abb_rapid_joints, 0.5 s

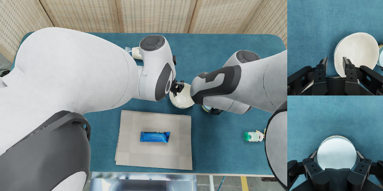R joints 12 19 -14 -141 12 159 31, 472 -288 27, -1 0 -100, -100 0 1, 73. L joints -24 25 -9 -123 -22 155 -59, 490 -103 71, 0 -27 -96, 0 -96 27, 32. Camera 153 -6 775, 42 1 -91, 4 -100 0
T_ROB_R: MoveAbsJ [12.1,19.3,-14.5,-141.3,12.4,159.2,31.4], vmax, fine, tool0;
T_ROB_R: g_MoveTo 72.9;
T_ROB_L: MoveAbsJ [-24.2,25.3,-9.4,-122.7,-21.5,154.5,-58.9], vmax, fine, tool0;
T_ROB_L: g_MoveTo 31.8;

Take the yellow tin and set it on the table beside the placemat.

T_ROB_R: MoveAbsJ [11.0,21.2,-13.2,-140.7,13.8,160.6,30.3], vmax, fine, tool0;
T_ROB_R: g_MoveTo 33.4;
T_ROB_L: MoveAbsJ [-24.2,28.1,-9.9,-121.7,-22.0,156.6,-58.3], vmax, fine, tool0;
T_ROB_L: g_MoveTo 31.9;
